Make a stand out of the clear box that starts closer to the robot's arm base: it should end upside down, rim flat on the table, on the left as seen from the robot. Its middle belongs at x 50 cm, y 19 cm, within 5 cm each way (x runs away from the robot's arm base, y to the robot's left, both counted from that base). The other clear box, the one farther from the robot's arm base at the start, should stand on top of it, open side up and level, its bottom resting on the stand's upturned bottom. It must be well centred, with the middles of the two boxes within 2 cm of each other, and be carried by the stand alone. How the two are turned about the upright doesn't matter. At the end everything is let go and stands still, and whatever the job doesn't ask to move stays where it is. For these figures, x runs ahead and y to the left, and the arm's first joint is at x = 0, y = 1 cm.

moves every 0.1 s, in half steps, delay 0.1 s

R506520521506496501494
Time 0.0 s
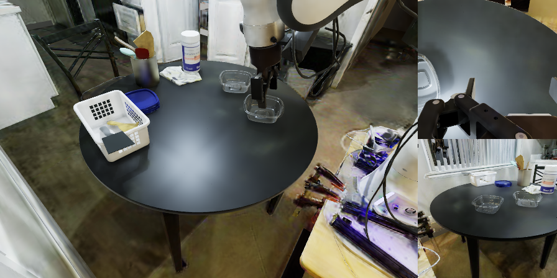C544 R543591383525597502452514413088e636492347

R515540543512490502494
R514542545512490502495
R518552558514488502492
R521554569516486503492
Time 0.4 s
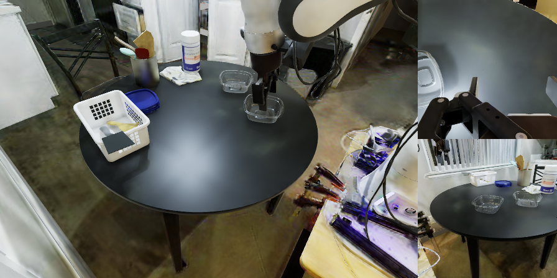C544 R545595386525597507454518413081e636492347

R521562579518484503493
R518548562514486502500
R518550562514486502491
R517552566515484505491
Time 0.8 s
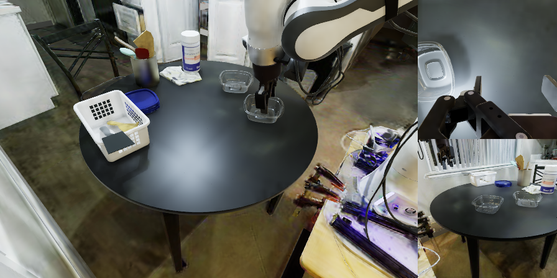C544 R548603394524596514459524412073e636492348

R520558574517482505492
R518546560513486504500
R518550560514486502491
R517552564516486503491
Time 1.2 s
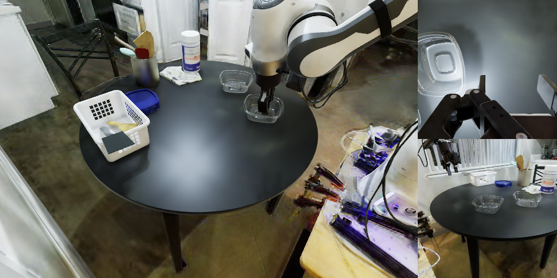C544 R551611403521595524465530411065e635492349

R518560574518484503492
R514548557513490504500
R516552560513490504495
R515554564515488505494
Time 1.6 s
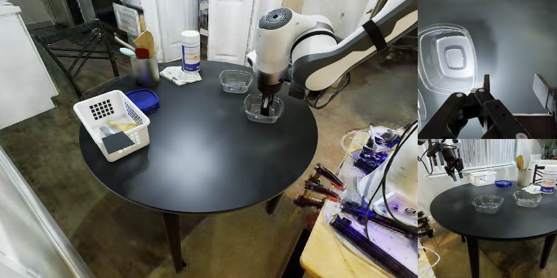C544 R554619412519593532472537411056e632492352

R517558568517488505495
R513550555513490504500
R510546546509492506500
R507538542509492506500
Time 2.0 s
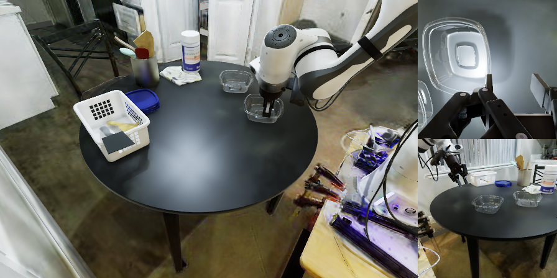C544 R557626420516590541477543413050e629493355

R505534539509494506500
R506530536507494505500
R505526531505496505500
R503522527505496505500
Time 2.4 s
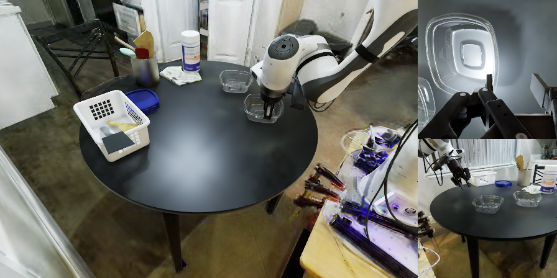C544 R558631425514588545480547414050e627493359

R502518525505496505500
R502516523505498505500
R502516521
R502516521503498505500
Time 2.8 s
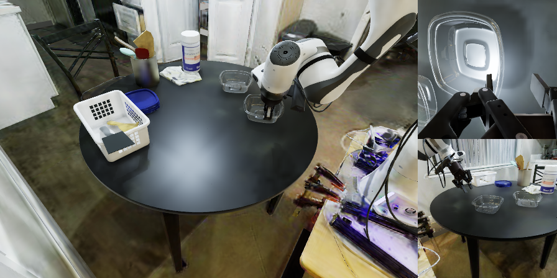C544 R559633428513587547482549415050e625494361

R499512516
R498510514
R496506510
R496502510
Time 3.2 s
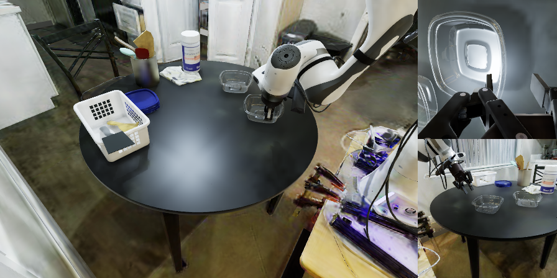C544 R559635429512587549482550415050e624494362

R496502510
R496502510
R498502510
R499502508
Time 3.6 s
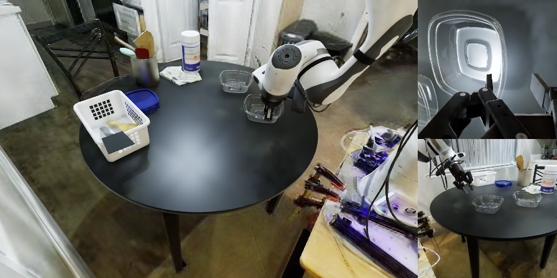C544 R559635430511587549482550415050e624495363

R497500504
hold
hold
hold
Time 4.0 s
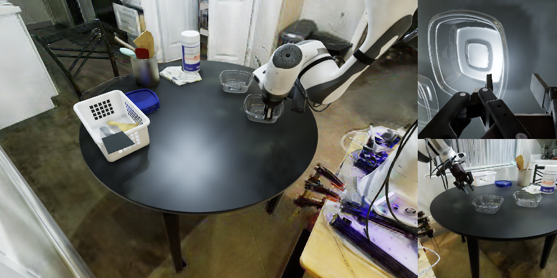C544 R559635430511587549481550415050e624495363

R497524516
R498550532
R500552533
R502562537
R500560535
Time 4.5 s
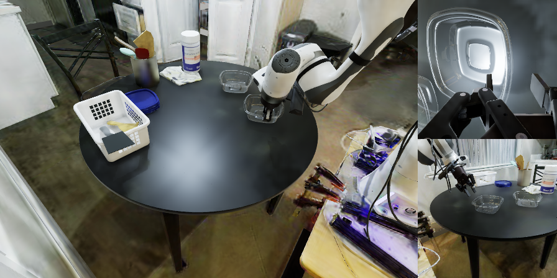C544 R560640434510586549481551416050e621496367

R498554532
R497548528
R497532520
R495526515
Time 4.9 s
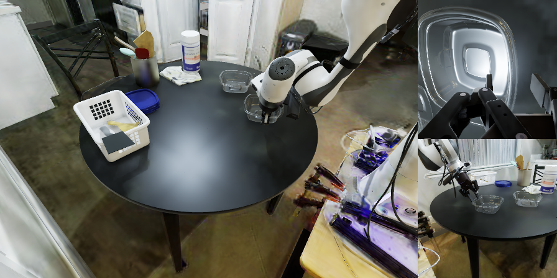C544 R560648438511587549481550415050e616500374

R498520514
R498518514
R500516512
R500516512
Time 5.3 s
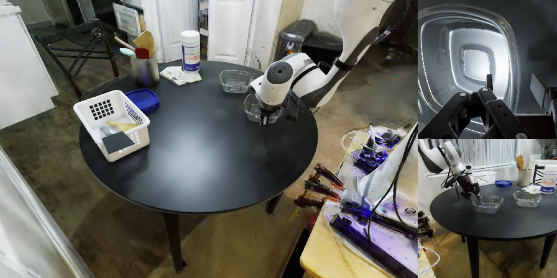C544 R560651439511587549481550415050e614502377

R498512510
R498510510
R498510510
R499506508500498500480
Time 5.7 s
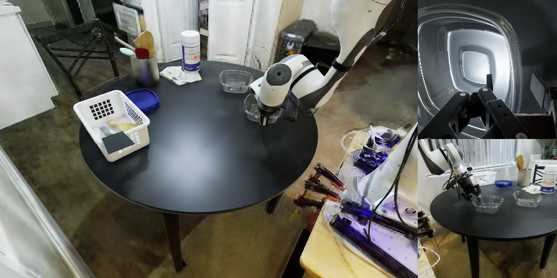C544 R561653441511587549481550415050e612503378

R499504506500498500480
R497502504500500500482
R497500504500500500492
R497498504
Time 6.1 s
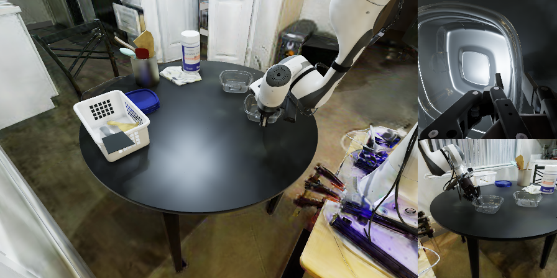C544 R561654441511587549482550415030e612504379

hold
hold
hold
hold
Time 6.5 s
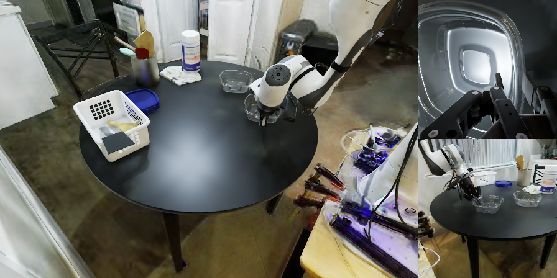C544 R560654442511587549482550415030e611504379

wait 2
R500500498500500500470
R500500498500500500470
R500500498500500500473
R500500498500500500482
